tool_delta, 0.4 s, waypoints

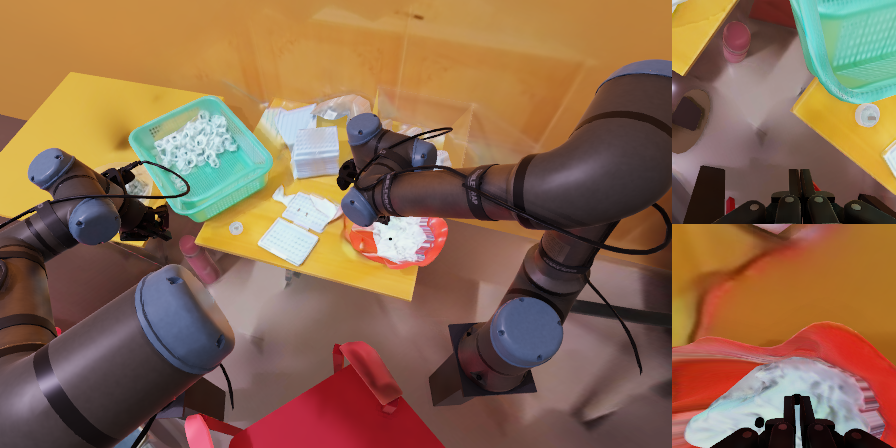R 121 914 564, 22 97 -12, 49 0 87, 7. L -418 839 477, 28 95 12, 87 -30 38, 4. Camera 964, -1 86 52, 100 1 0

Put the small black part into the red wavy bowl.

R500500506500500500493 L500500500500500500501
